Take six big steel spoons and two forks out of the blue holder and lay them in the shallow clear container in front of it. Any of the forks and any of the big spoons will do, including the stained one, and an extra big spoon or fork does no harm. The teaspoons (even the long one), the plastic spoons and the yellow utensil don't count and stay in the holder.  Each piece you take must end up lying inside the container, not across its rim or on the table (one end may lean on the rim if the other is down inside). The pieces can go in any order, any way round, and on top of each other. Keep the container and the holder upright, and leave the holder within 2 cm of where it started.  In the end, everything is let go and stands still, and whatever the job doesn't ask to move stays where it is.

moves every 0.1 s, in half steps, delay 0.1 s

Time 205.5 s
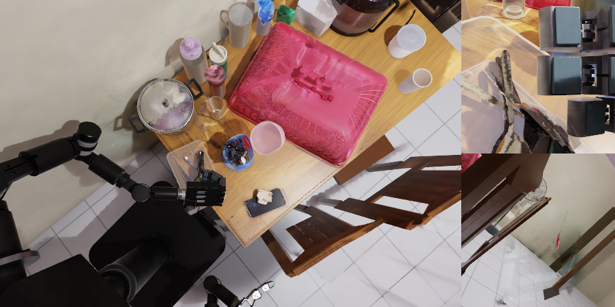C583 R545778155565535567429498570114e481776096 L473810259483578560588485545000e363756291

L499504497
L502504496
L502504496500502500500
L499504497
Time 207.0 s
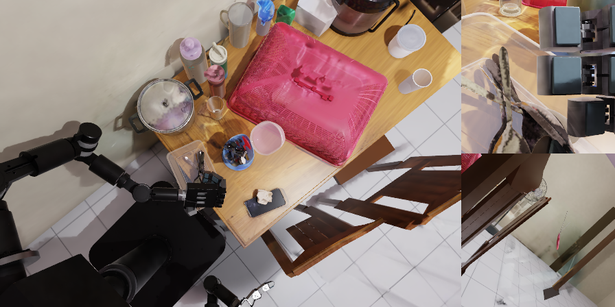C583 R545778155565535567429498570114e481776096 L474812258483578560589485544000e363756290

L500500500500500500522
L500500500500500500507
hold
hold
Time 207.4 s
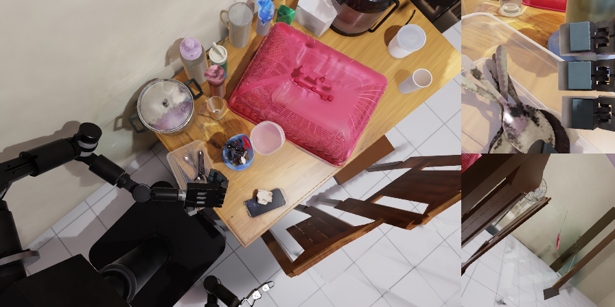C583 R545778155565535567429498570114e481776096 L474812258483578560589485544022e363756290

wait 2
L499498497
L495494496
L495458496495494493500
L497424496491486487500
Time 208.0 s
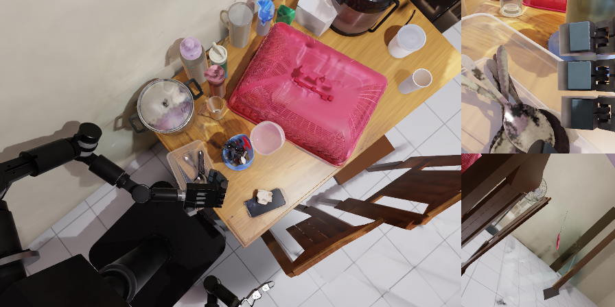C583 R545778155565535567429498570114e481776096 L473810257484579559588484545022e363756290

L503422499490480484500
L508432502486476482500
L512444503485476480505
L513456504488476479505
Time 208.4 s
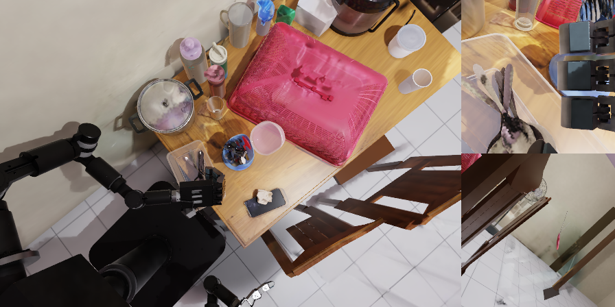C583 R545778155565535567429498570114e481776096 L474794258486586550577479560024e363757288

L514458507487476480500
L516458508487476480500
L529450518487476480508
L540440524487478480508
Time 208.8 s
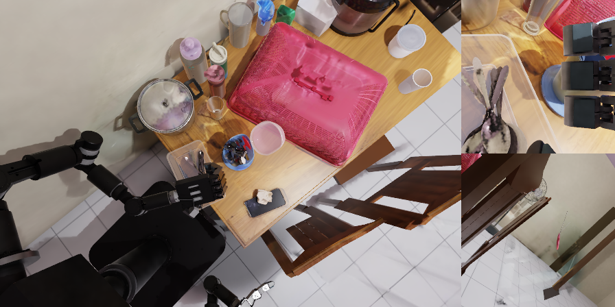C583 R545778155565535567429498570114e481776096 L478785260491592538561475575030e364760282

L553436537494484486513
L563436544495490491511
L558442541496492494513
L548450534497494496510
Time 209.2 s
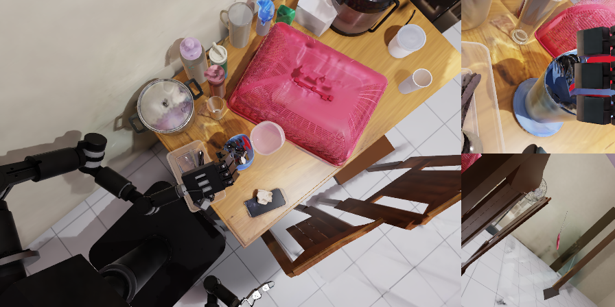C583 R545778155565535567429498570114e481776096 L489772268496595532550474583051e371757278

L535464524
L523476516497498496500
L512488508
L504496502
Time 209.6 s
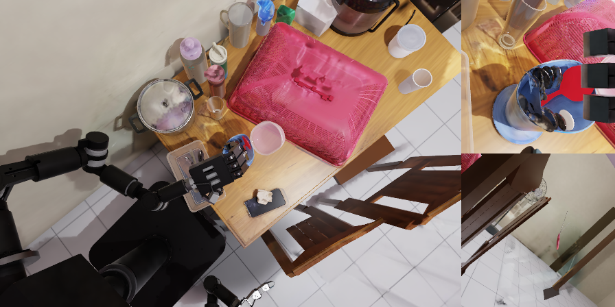C583 R545778155565535567429498570114e481776096 L496765273497595530547475584057e376753279

hold
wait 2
L501506512504502500506
L500512522507502499506
L500514527507502499500
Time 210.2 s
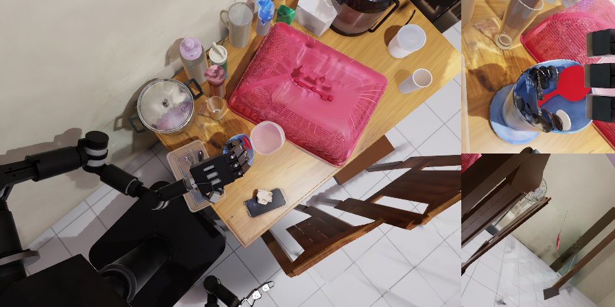C583 R545778155565535567429498570114e481776096 L497765274498595531548473584063e376753279

L501510521507502499500
L499510520509504500500
L500512522509504500500
L500514527507502499500
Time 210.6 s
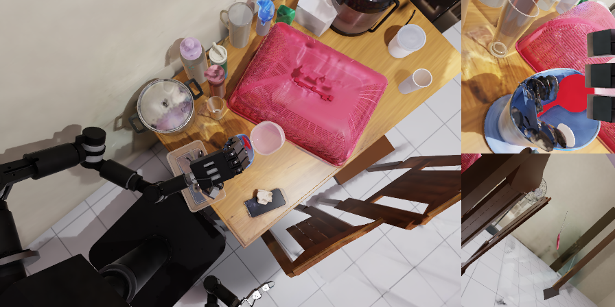C583 R545778155565535567429498570114e481776096 L497768279499593537549468581063e374753283

L501510521507502499500
L500510522507504499500
L502512523507504499500
L501512525509502500500
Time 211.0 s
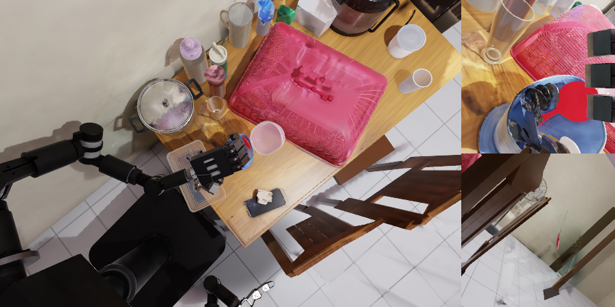C583 R545778155565535567429498570114e481776096 L497770283501591541551464578063e372752287

L501510521507502499500
L500510522507502499500
L501512525509504500500
L501512525509504500500
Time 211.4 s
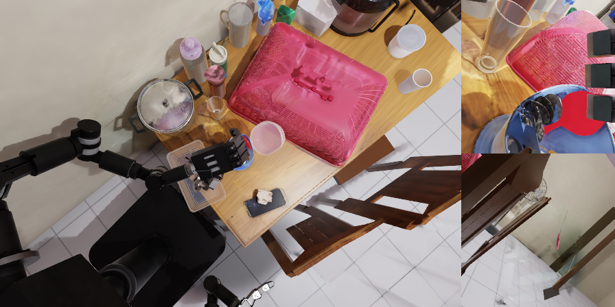C583 R545778155565535567429498570114e481776096 L497773288503589546552460575063e371751290

L501510521507502499500
L501510521507502499500
L502510519507502499500
L500510518506502501500
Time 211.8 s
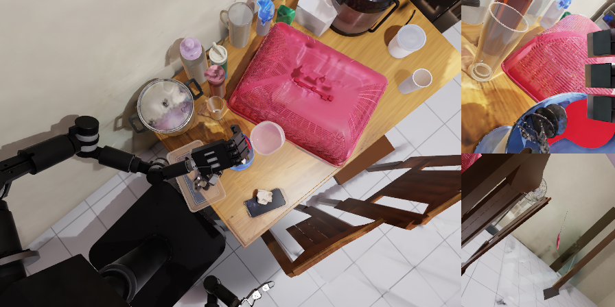C583 R545778155565535567429498570114e481776096 L498775293504586550553455572063e370750293

L501508516504502500500
L501506512
L503508508503500499500
L504512506
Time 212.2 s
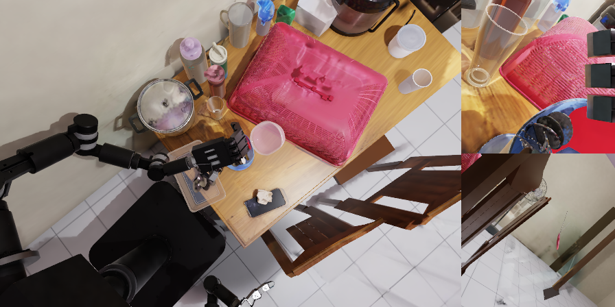C583 R545778155565535567429498570114e481776096 L498777296505585553554453570064e369749294

L504510506
L505508504
L504506502502502501500
L504506500507504495500
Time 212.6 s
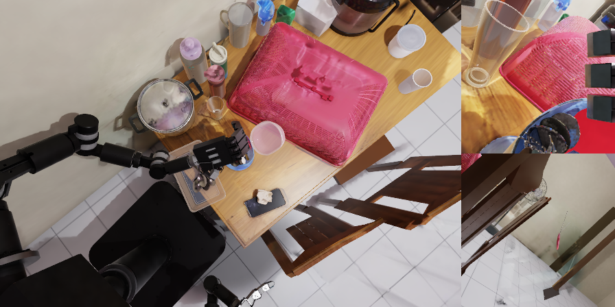C583 R545778155565535567429498570114e481776096 L499780297505585553554453570063e370749294

L506506501510502489500
L504504500510502489500
L504502497506502492500
L504500500508502493492
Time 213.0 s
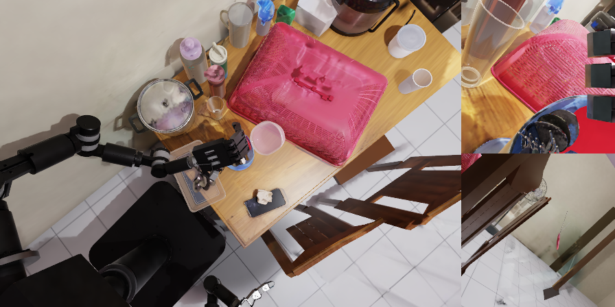C583 R545778155565535567429498570114e481776096 L499781297511581557552446566063e371748293

L505498498509504491492
L505498498510504489500
L504498497508502493500
L502500496503502495491
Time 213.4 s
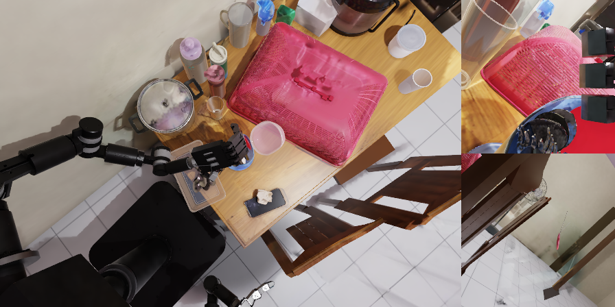C583 R545778155565535567429498570114e481776096 L500781297518577562550439562056e373748292

L500500496499504493491
L497500496499504493500
L497500496498504495500
L497502496500502496500
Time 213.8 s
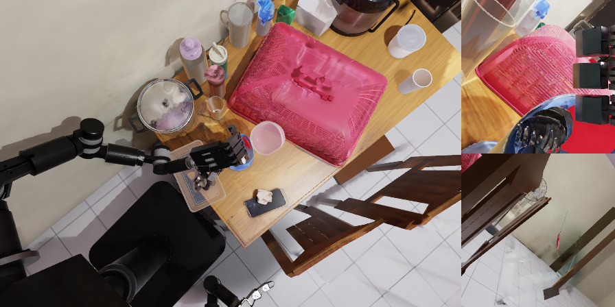C583 R545778155565535567429498570114e481776096 L500781296523576561548437561046e373748292

L499502497499504497491
L502502496498506499491
L500504496499506502500
L499502497499506502500
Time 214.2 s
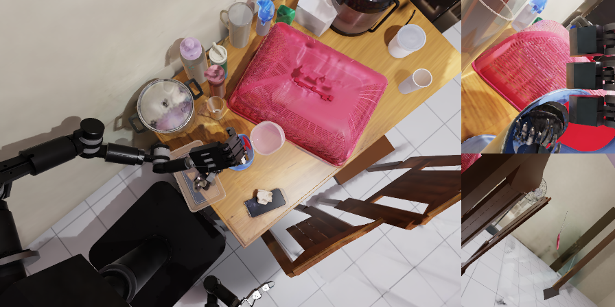C583 R545778155565535567429498570114e481776096 L500782295527576559549437560037e373748292

L501502498498506499500
hold
hold
hold
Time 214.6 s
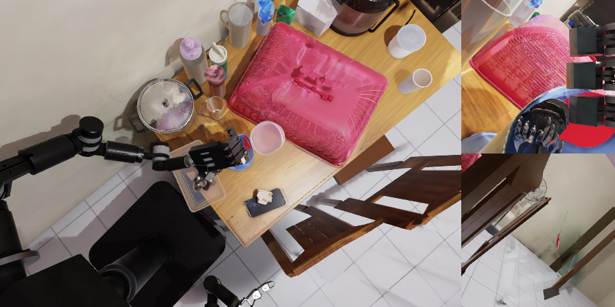C583 R545778155565535567429498570114e481776096 L500782294528577557551437559037e373747294

hold
L501502498498502504491
L502504496498506508491
L501504498498508508500
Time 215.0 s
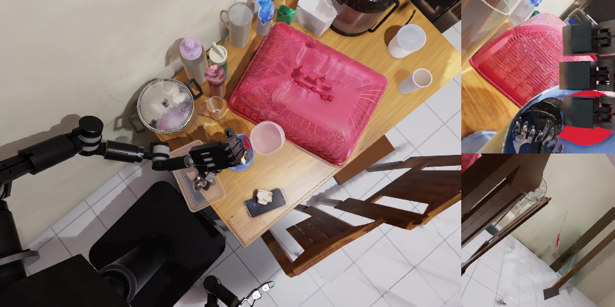C583 R545778155565535567429498570114e481776096 L501782294528578557553438558028e373747294

L501504498497506505500
L503504499497506505500
L501506498499506506500
hold
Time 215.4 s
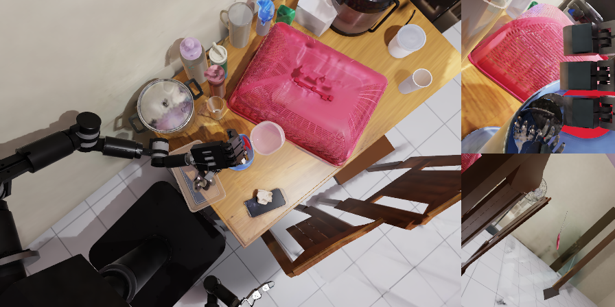C583 R545778155565535567429498570114e481776096 L501783294527580554558442556028e372744297

L500502500498502504491
L501506498495502506491
L501506498495500506500
L500506500496500505500
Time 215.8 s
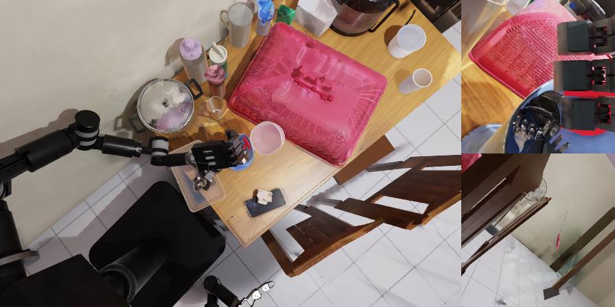C583 R545778155565535567429498570114e481776096 L501784293526581552561444557019e372744299

L500506500496500505500
L501504498496500505500
L501506498496500505500
L500506500
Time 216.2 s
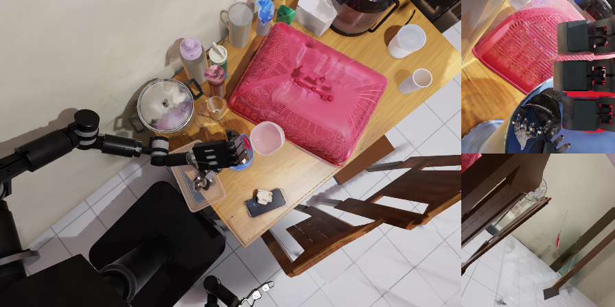C583 R545778155565535567429498570114e481776096 L501784293523583550562448558018e372743299

hold
hold
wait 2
L497506496497504512492
L495514496495506520492
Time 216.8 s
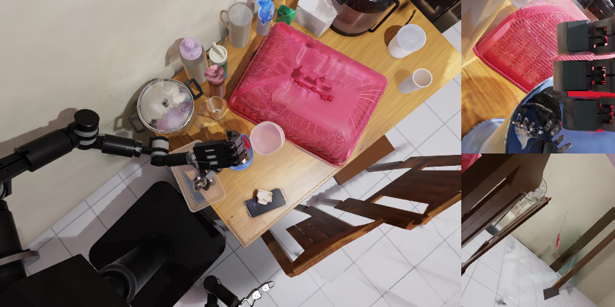C583 R545778155565535567429498570114e481776096 L501785293521585549564450559014e372743299

L496512498493504510492
L499506497490502502491
L498506499493502501500
L501504498494502499500
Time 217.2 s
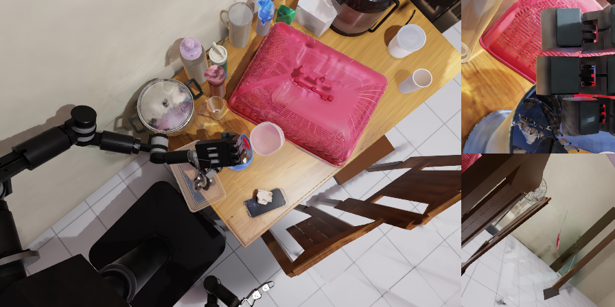C583 R545778155565535567429498570114e481776096 L501787293517588543568458559000e371741302

hold
hold
L493490496
L487480494
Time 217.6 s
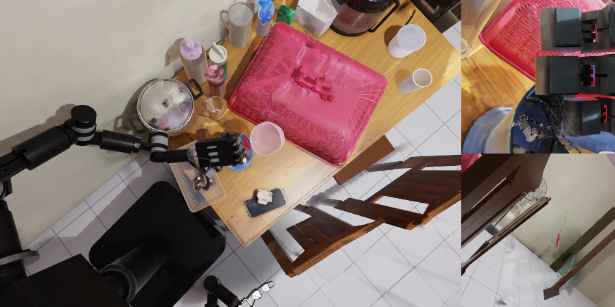C583 R545778155565535567429498570114e481776096 L501787292518589542569458560000e371741302

L484474492495494497500
L482468491491486496500
L475460488487478494500
L469454485482472491500
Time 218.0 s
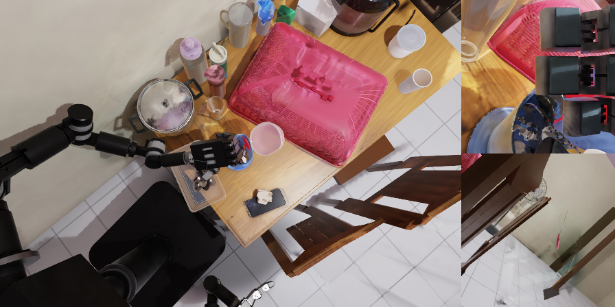C583 R545778155565535567429498570114e481776096 L497780291517590540563459566000e367744302

L466448483480470490500
L461442479480470490500
L479468483487484494500
L496496494496496498500
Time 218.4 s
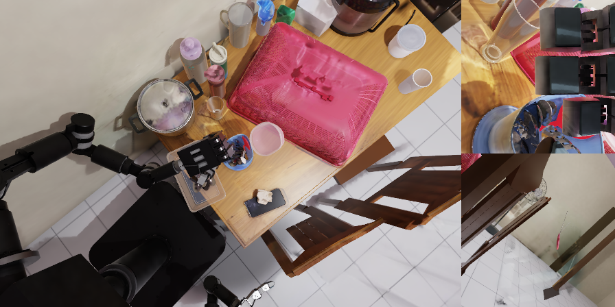C583 R545778155565535567429498570114e481776096 L490769288515593533545463581000e364752296

hold
hold
hold
hold
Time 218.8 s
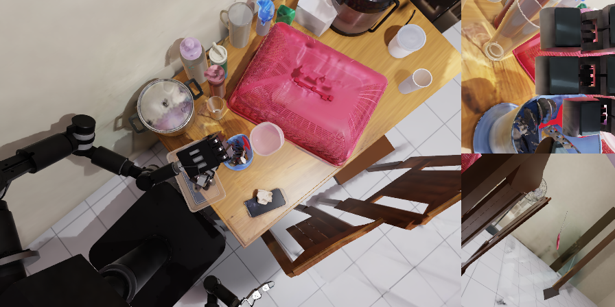C583 R545778155565535567429498570114e481776096 L490769287515593533544464582000e365753294

L491468487509494509500
L483436472519486516500
L484428461517486515500
L484428461517486515500
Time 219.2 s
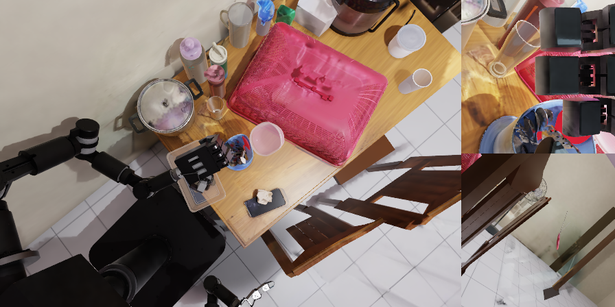C583 R545778155565535567429498570114e481776096 L487760284505590544542458581000e369753290

L481428462519486516500
L479428461519486516500
L478460472512492512500
L478490481504498506500
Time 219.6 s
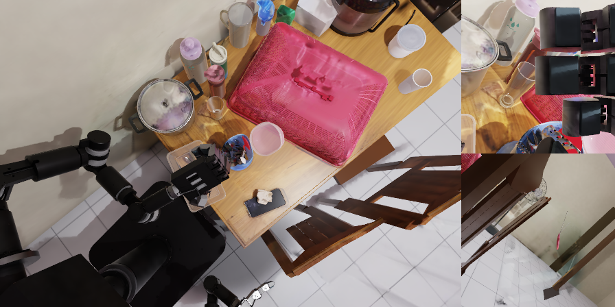C583 R545778155565535567429498570114e481776096 L483745277489582556539451578000e379751280

L474502490504500506500
L474500490504500506500
L475500488504498506500
L477500489504498506500
